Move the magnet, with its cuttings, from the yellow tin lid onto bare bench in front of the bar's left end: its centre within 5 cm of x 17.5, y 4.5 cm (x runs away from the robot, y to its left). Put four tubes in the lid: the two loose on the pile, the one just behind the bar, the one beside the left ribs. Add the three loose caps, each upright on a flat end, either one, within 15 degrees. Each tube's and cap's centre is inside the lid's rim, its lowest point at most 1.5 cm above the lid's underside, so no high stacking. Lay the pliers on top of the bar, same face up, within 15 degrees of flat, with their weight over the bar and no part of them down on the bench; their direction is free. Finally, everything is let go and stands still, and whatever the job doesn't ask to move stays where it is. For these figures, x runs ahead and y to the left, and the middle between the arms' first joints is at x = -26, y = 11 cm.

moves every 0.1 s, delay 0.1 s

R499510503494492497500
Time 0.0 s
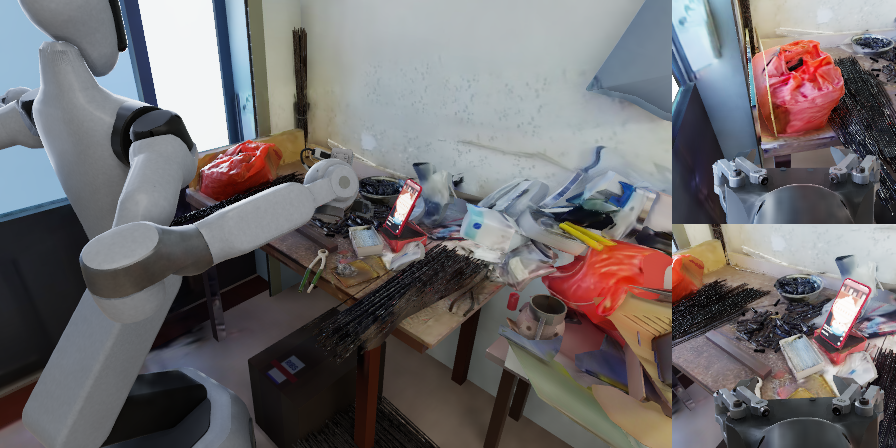C528 R511623492514559580598502482090e432589376 L325620612567559545555500417090e250587491

R498519506487483493500
R498524507484479492500e548459504
R499524506484480493500e547460508
R499525504483480493468
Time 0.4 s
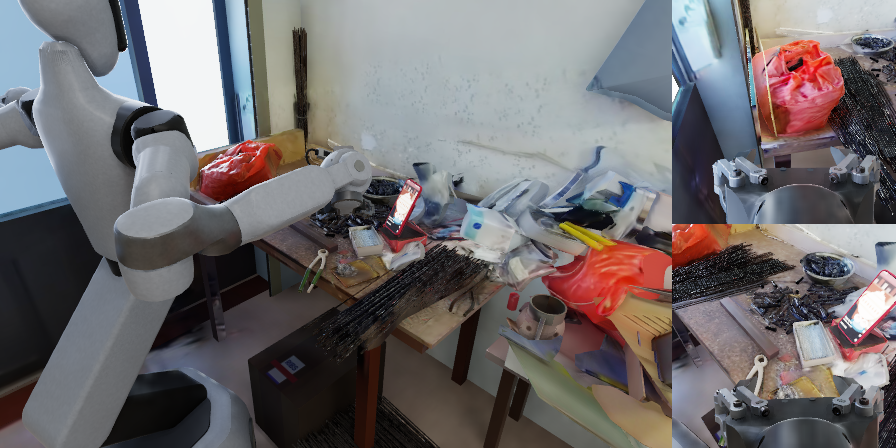C528 R510630494502571570599491505090e445580378 L325620612567559545555500417090e250587491

R499523506484480492468
R499523507485480492477
R498523507484480493494
R499523507484480493500
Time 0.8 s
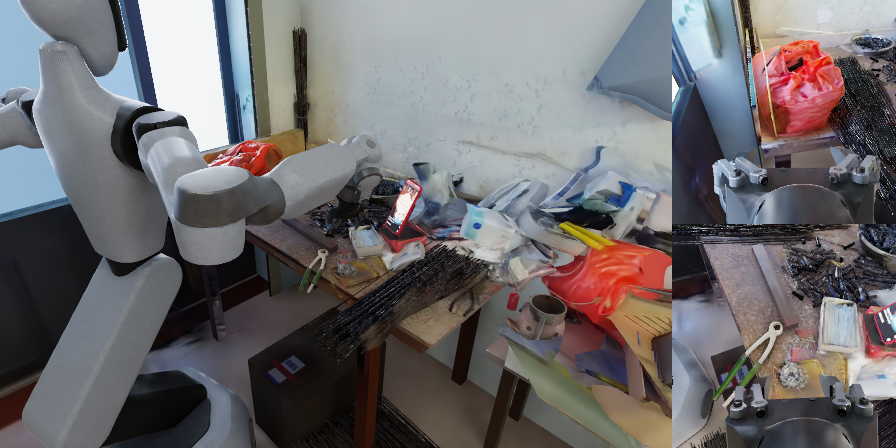C528 R509640497493586551592485536059e462571384 L325620612567559545555500417090e250587491

R499523508485479492500
R499523507485479492500
R498523507484480493500
R498522507484480493500
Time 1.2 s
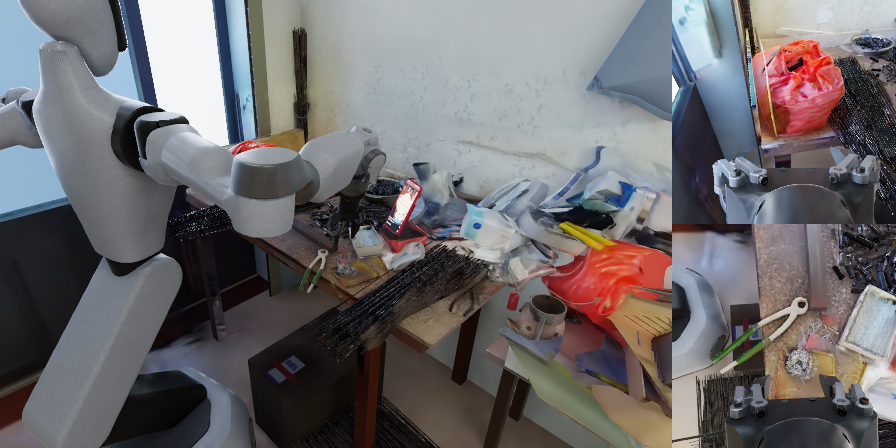C528 R508650499492596528575488565059e478568396 L325620612567559545555500417090e250587491

R498522508485479493500
R498522508485480493500
R498523507485481493500
R498514504491489496500
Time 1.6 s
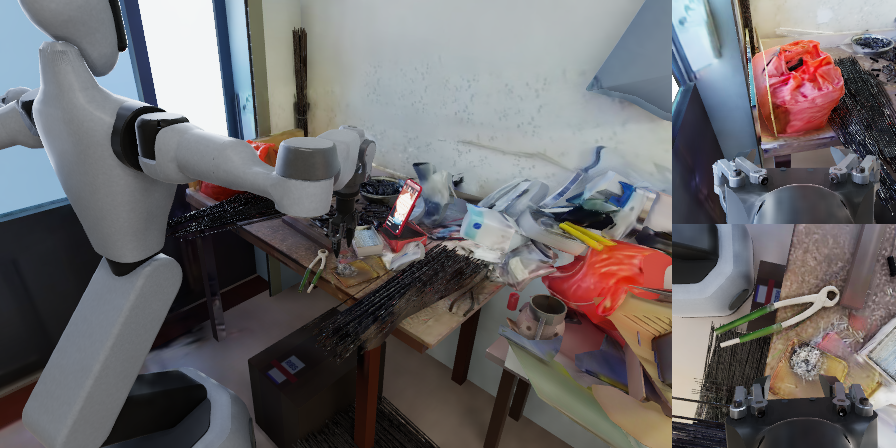C528 R508660502499600502549499587059e491568411 L325620612567559545555500417090e250587491

R499505501497496499500
R502501498
hold
hold
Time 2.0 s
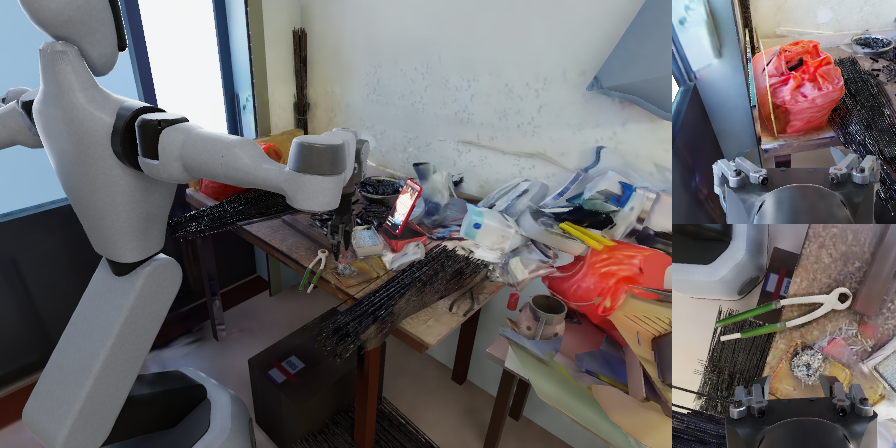C528 R508661503500600499546501589059e495569416 L325620612567559545555500417090e250587491

R506503506
R511505513
R510516512
R506526506
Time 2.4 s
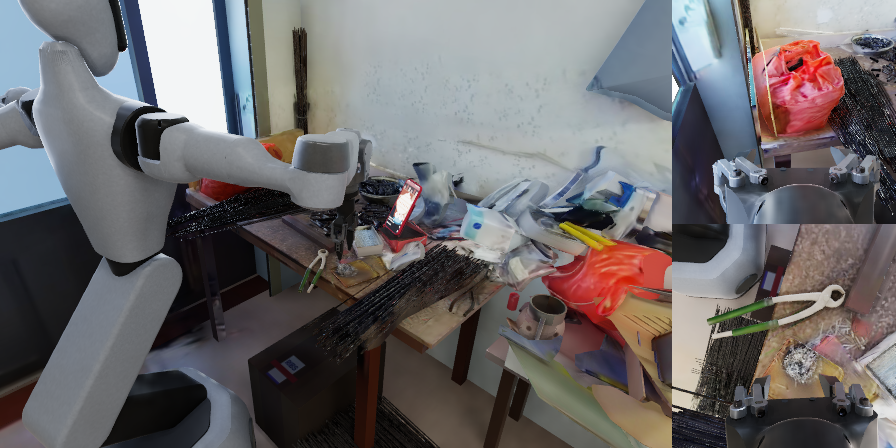C528 R510663506500600499546501589059e496569419 L325620612567559545555500417090e250587491

R501528500
R499525500
R499518500e503495507
R499513499e503493506
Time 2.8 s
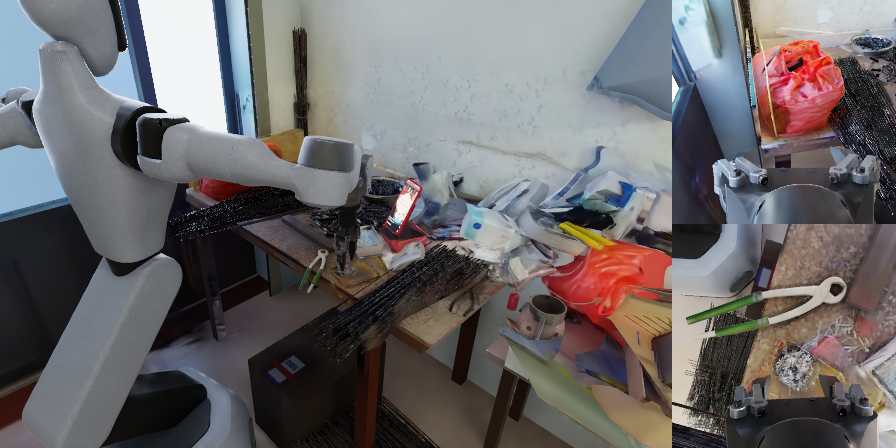C528 R511673506500600499546501589059e498570422 L325620612567559545555500417090e250587491

R501505501
R500502501
R500500502501501500460
R500500502501501500460
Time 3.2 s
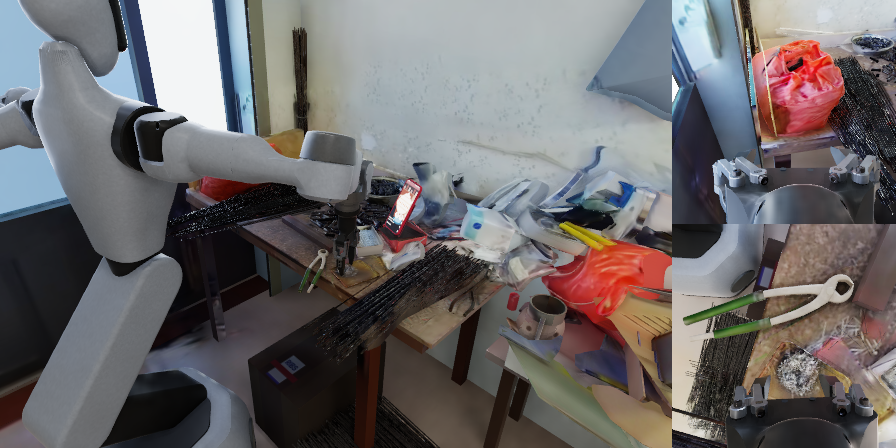C528 R511675506500600499546501589054e499568424 L325620612567559545555500417090e250587491

R500500500500500500460
R500499500500500500460
R500499500500500500460
R500500501500500500460
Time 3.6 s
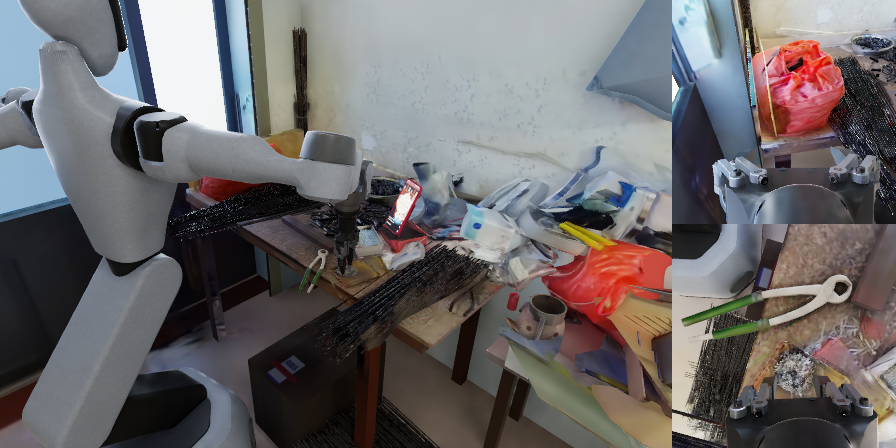C528 R511675506500600499546501589043e498568423 L325620612567559545555500417090e250587491

hold
R499487502
R497474504
R483472521501501500490
R469478534501502500490
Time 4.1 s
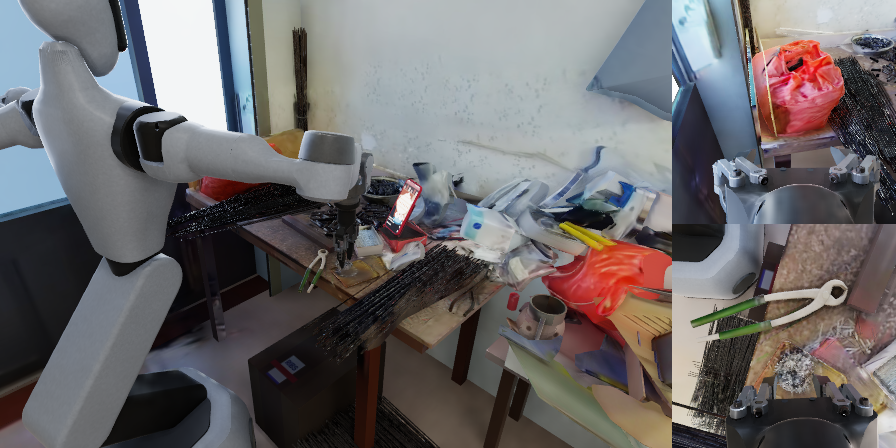C528 R510669507500600498548502588043e499568425 L325620612567559545555500417090e250587491

R455487547501502500490
R451493551501502500490
R447498553500501500490
R448500552500502500490e504430587
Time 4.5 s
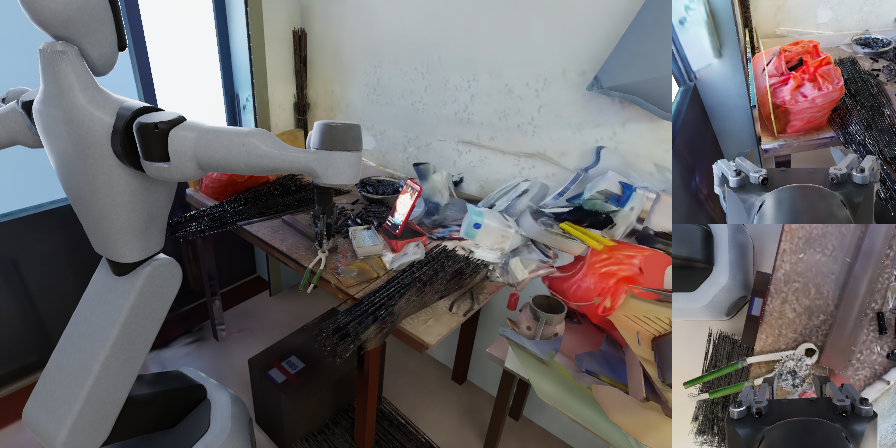C528 R493665526500600499552501585043e503565441 L325620612567559545555500417090e250587491

R448500552500502500490e485393607
R459497550499506496490e468390614
R463497554498508493490e454410614
R461498557499508493490e446437605
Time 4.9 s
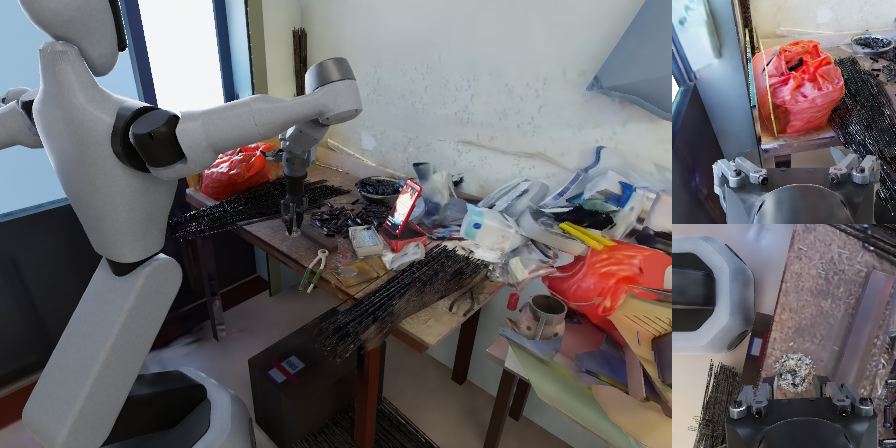C528 R470665545494600500554503584042e501544473 L325620612567559545555500417090e250587491

R460502555499505495490e448465588
R462506548500502497490
R472516536500502499490
R476522527500502500490e475510539
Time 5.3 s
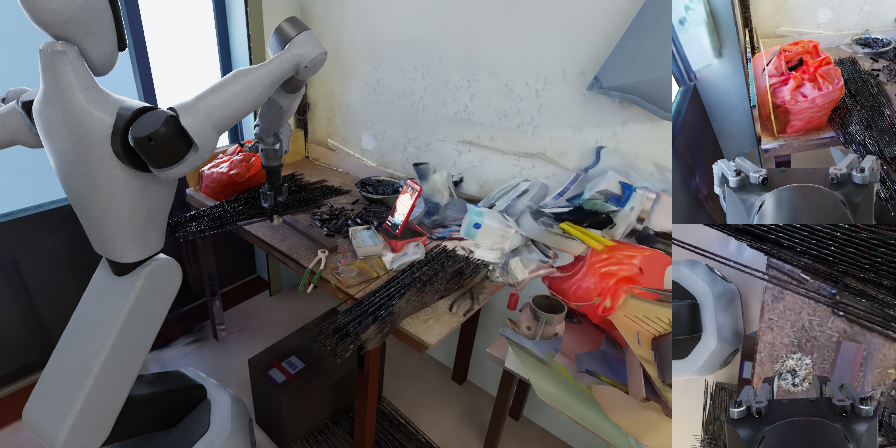C528 R454667566500600499560501580042e484531505 L325620612567559545555500417090e250587491

R489523513e480505527
R498520505
R503513499
R500506499e487494509
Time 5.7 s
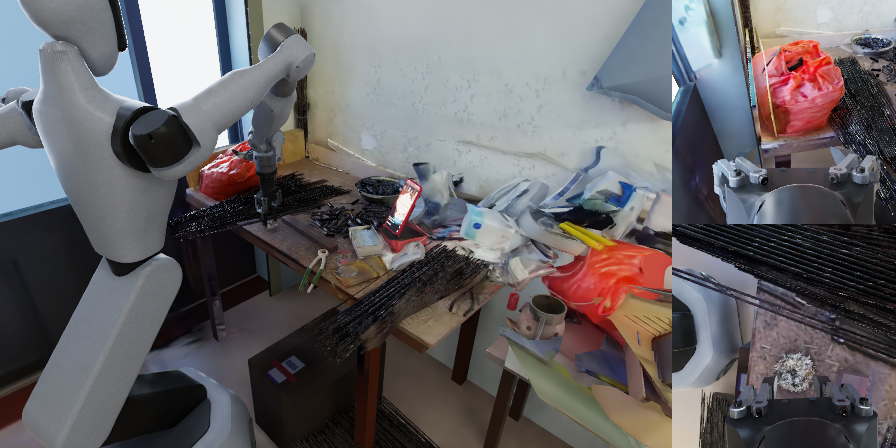C528 R450674570500600499561501579042e477533515 L325620612567559545555500417090e250587491

R500501501500500500516e483488509
R503499501500500499516
R503500501500500499514
R500500501500500500505
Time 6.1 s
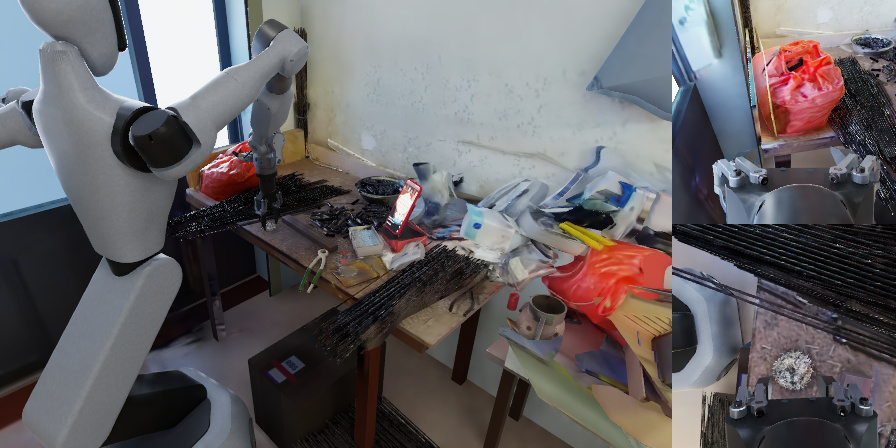C528 R450675570500600499561501579056e474531517 L325620612567559545555500417090e250587491

R499501500
hold
hold
hold
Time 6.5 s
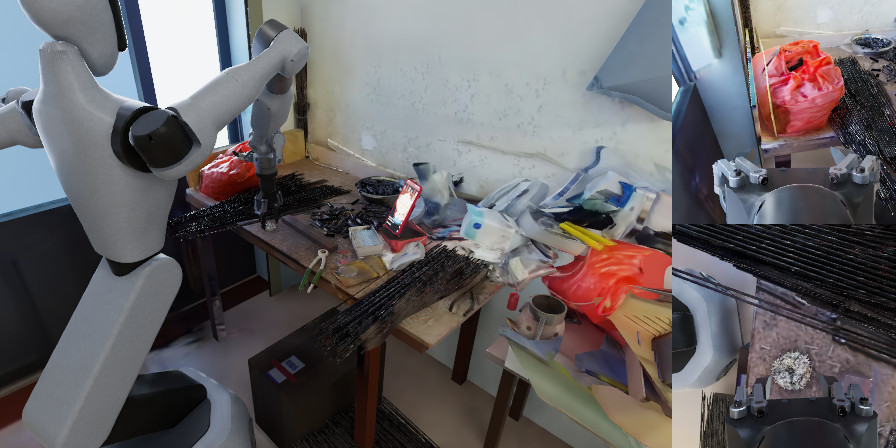C528 R450675571499600499561501579057e474531517 L325620612567559545555500417090e250587491

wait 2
R501487500500498500500
R501474500500497500500
R519466504501487500468
R536467506501478500468e497476483
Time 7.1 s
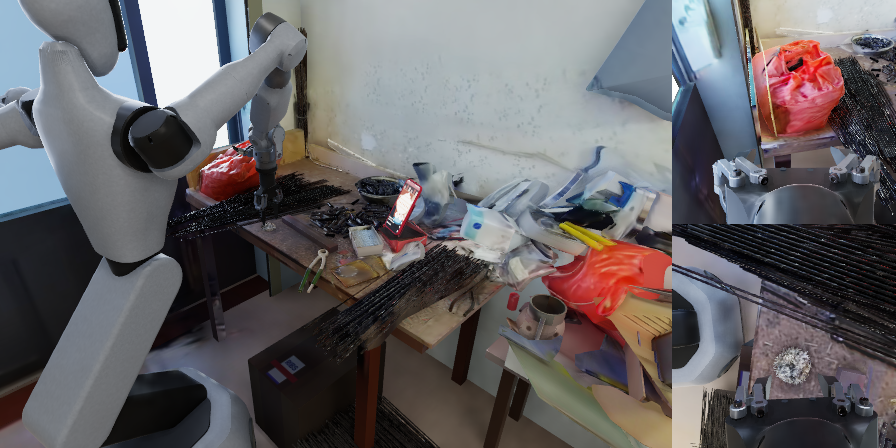C528 R450669570499600499556502583053e473527515 L325620612567559545555500417090e250587491

R556478508501475499477
R562488509501474499494
R566496507500474499500e522513487
R565499509500474499500e526520488
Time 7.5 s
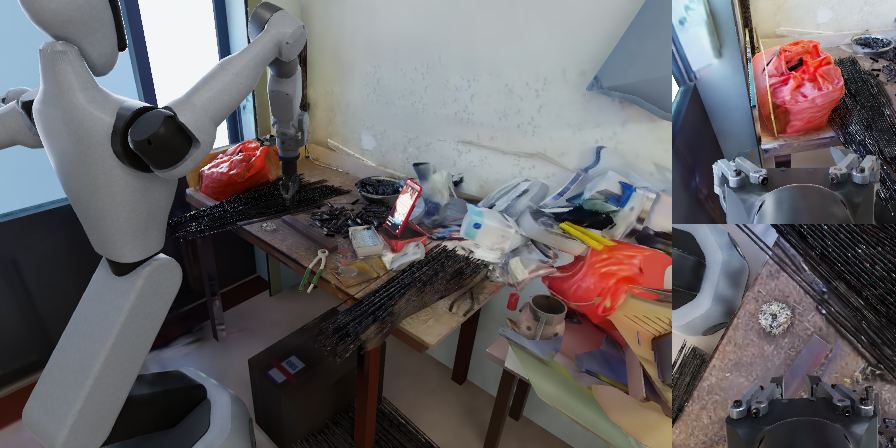C528 R470662573499600499520501598026e474523510 L325620612567559545555500417090e250587491

R559503509500477500500
R556504509501478499500
R542509506501484499500
R527515503500489500500e512520500
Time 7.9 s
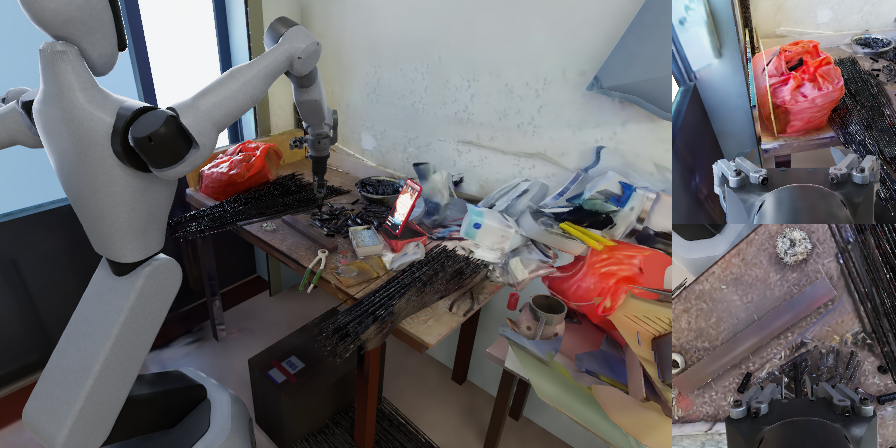C528 R492663576500600499486501599026e481530508 L325620612567559545555500417090e250587491

R511511501500494500500e509514499
R504504501
R501498502
hold
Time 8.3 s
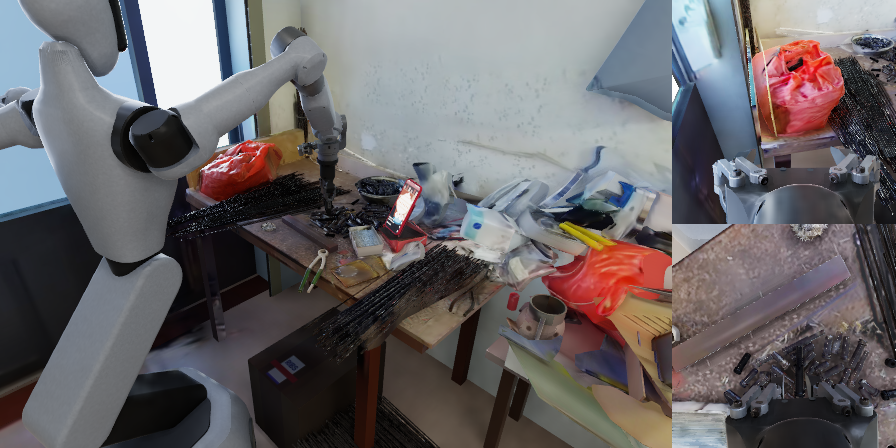C528 R497666576500600499478501598026e484534508 L325620612567559545555500417090e250587491

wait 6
R501505504500501500500
R502510507500502500500
R501515505
R500515501
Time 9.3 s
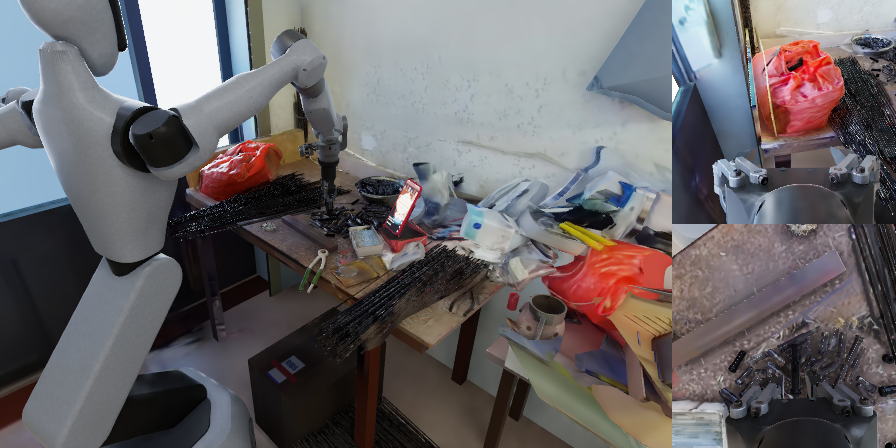C528 R498669578501600500480500598026e484536509 L325620612567559545555500417090e250587491

R499512500
R500510500e505510500
R500506500e505509498
R499504499
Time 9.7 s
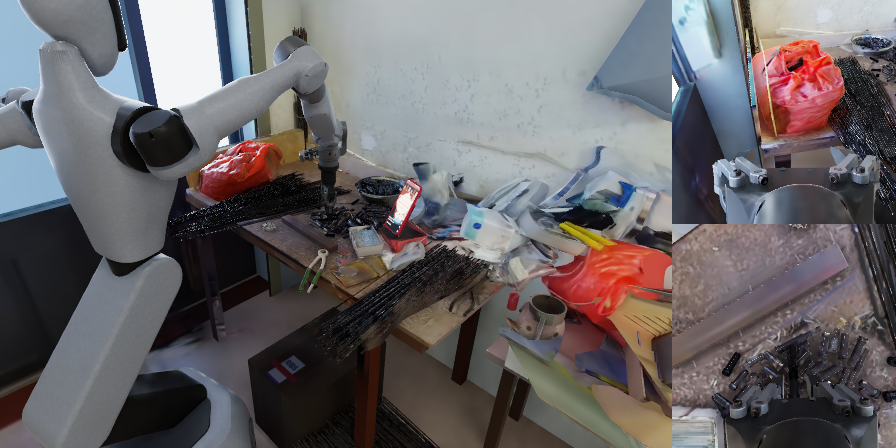C528 R498672578501600500480500598026e485539510 L325620612567559545555500417090e250587491

R500502499499501500484
R500502499499501500484
R500501500500500500488
hold
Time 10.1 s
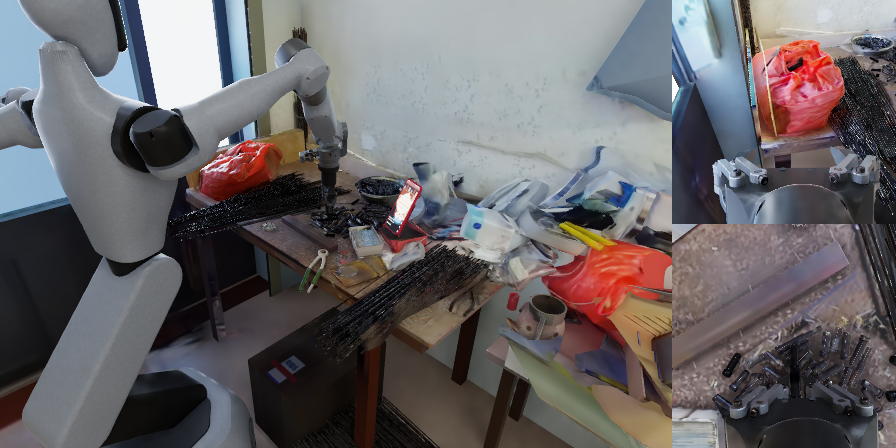C528 R498673578501600500481501598013e485540509 L325620612567559545555500417090e250587491

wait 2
R499501499500500500506
hold
R500486496500505500500
R502471493500509500500
R513468472500518500500
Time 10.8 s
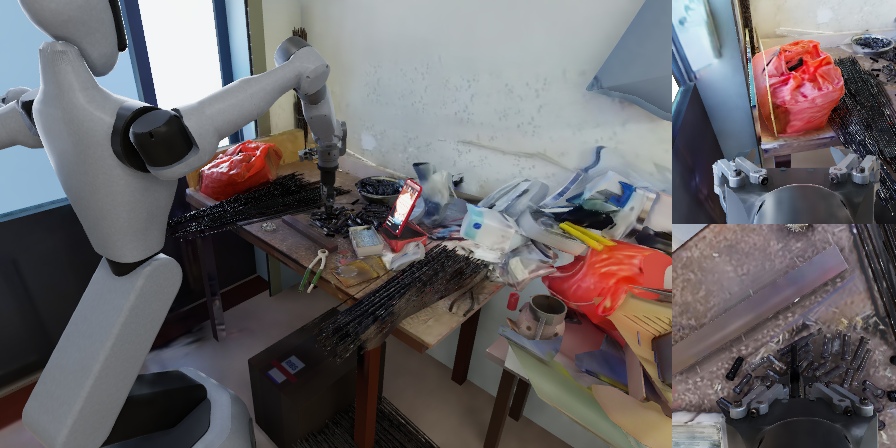C528 R498670577500600499485501599013e486538507 L325620612567559545555500417090e250587491

R521475452500526500500
R525488433499530500500
R523495432500530500500e523492436
R522499431500530501500e521499433
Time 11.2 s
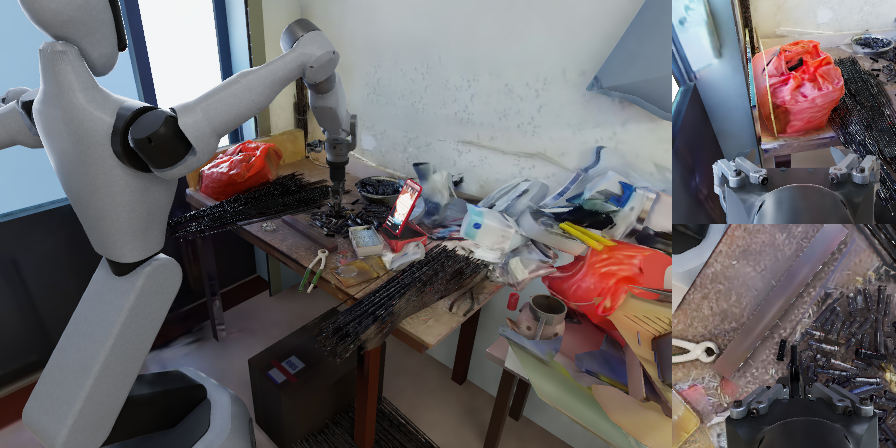C528 R507661557501600499522501598013e491530489 L325620612567559545555500417090e250587491

R522500432500530501500
R523499434500530501500
R523500434500530501500
R523504436501529500500
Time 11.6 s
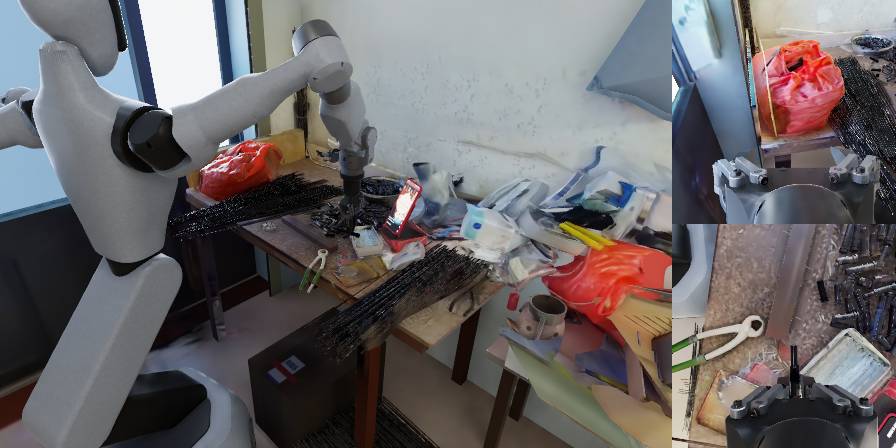C528 R516662530500600499561501579013e497531463 L325620612567559545555500417090e250587491

R522508439501528500500e501515438
R514517459500521501500
R507524479500514500500
R504516492500507500500
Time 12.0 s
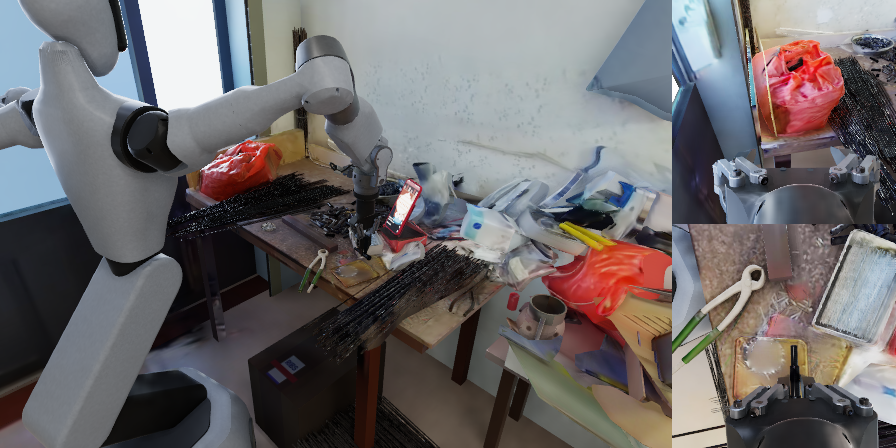C528 R523667510499600499584501554013e498535444 L325620612567559545555500417090e250587491

R501506497
R502499501
hold
hold
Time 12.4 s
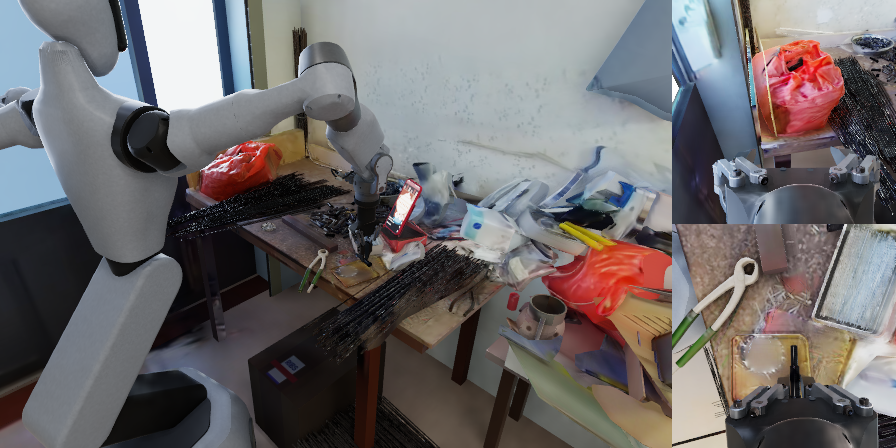C528 R524669508499600499586501551013e499538443 L325620612567559545555500417090e250587491

hold
R501508500
R501516500
R500518499
R500513500e501498512
R501507501e500493512
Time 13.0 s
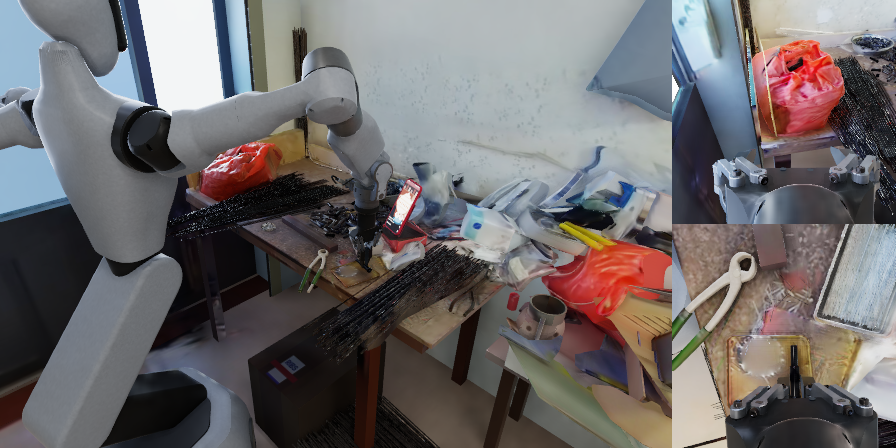C528 R524674508499600499586501550013e500539445 L325620612567559545555500417090e250587491

R502503498
R501502498500500499514
R500501499500500499507
Re498493507
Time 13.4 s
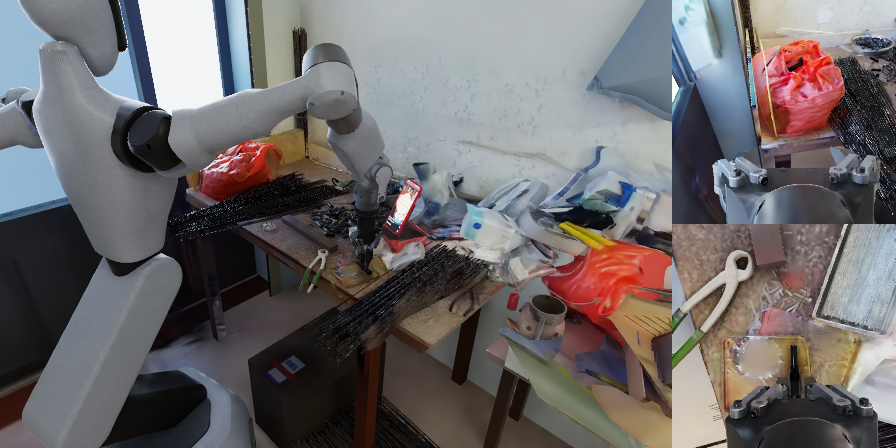C528 R524676508499600500586501550018e500538448 L325620612567559545555500417090e250587491

Re498493507
hold
hold
hold
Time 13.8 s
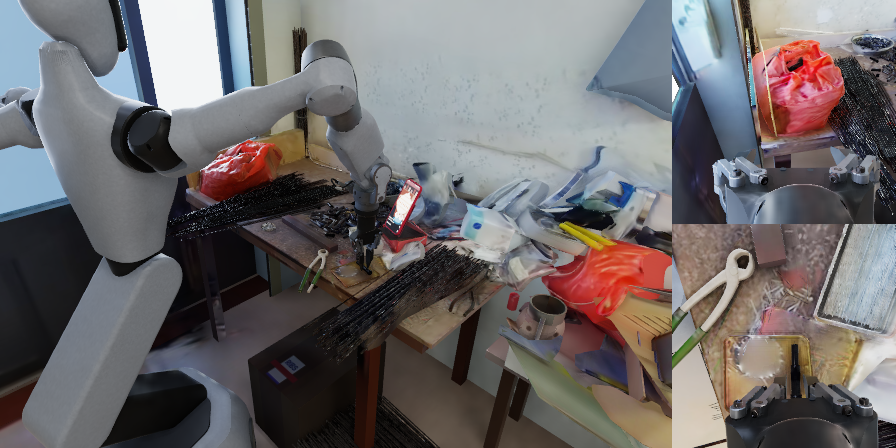C528 R524676508500600499586501551020e500537449 L325620612567559545555500417090e250587491

hold
hold
hold
hold
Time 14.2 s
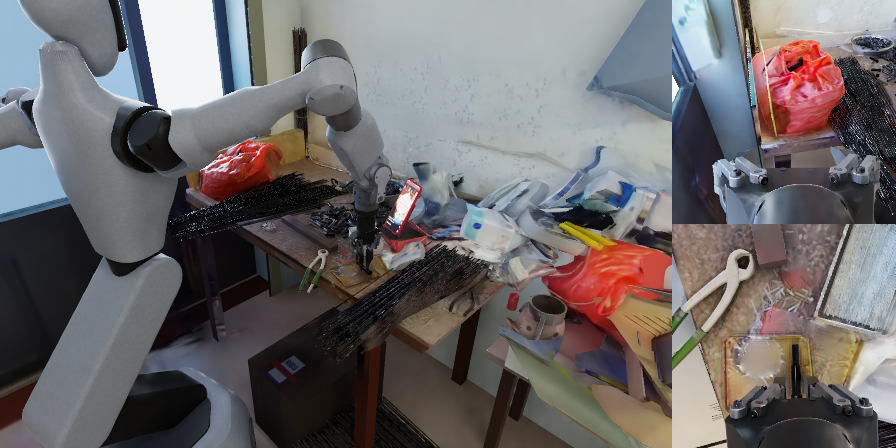C528 R524676508500600499586501550020e499536449 L325620612567559545555500417090e250587491

hold
R500485501500501500500
R500471502500502500500
R496465523503509500500
R491468541504516500500
